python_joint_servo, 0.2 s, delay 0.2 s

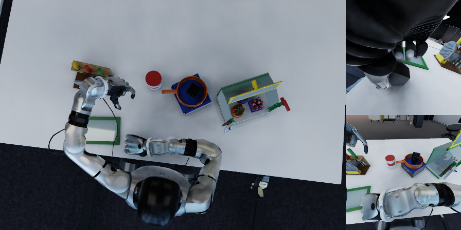R joints -52 -15 71 -17 -46 -15 42, 143 124 24, 16 3 -99, 21 -98 0, 41, tips -14 -70 135, -14 -125 133, 0 -81 80, 14 -82 76, 29 -85 72. L joints -86 78 -79 24 -43 -19 -73, 280 177 198, -54 -27 -80, 79 -50 -36, 53, tips -11 59 137, -13 126 133, -1 80 80, 14 84 74, 31 84 74. Camera 85 -33 1461, 14 3 -99, 20 -98 0
right.servo_j([-0.912, -0.261, 1.235, -0.305, -0.800, -0.265, 0.735])
right.gripper.move(0.041)
right.move_thumb(-0.014, -0.070, 0.135)
right.move_index(-0.014, -0.125, 0.133)
right.move_middle(0.000, -0.081, 0.080)
right.move_ring(0.014, -0.082, 0.076)
right.move_little(0.029, -0.085, 0.072)
left.servo_j([-1.508, 1.365, -1.380, 0.427, -0.748, -0.330, -1.279])
left.gripper.move(0.053)
left.move_thumb(-0.011, 0.059, 0.137)
left.move_index(-0.013, 0.126, 0.133)
left.move_middle(-0.001, 0.080, 0.080)
left.move_ring(0.014, 0.084, 0.074)
left.move_little(0.031, 0.084, 0.074)

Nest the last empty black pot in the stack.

right.servo_j([-0.959, -0.262, 1.174, -0.345, -0.723, -0.248, 0.807])
right.gripper.move(0.000)
right.move_index(-0.014, -0.124, 0.133)
left.gripper.move(0.058)
left.move_thumb(-0.011, 0.060, 0.137)
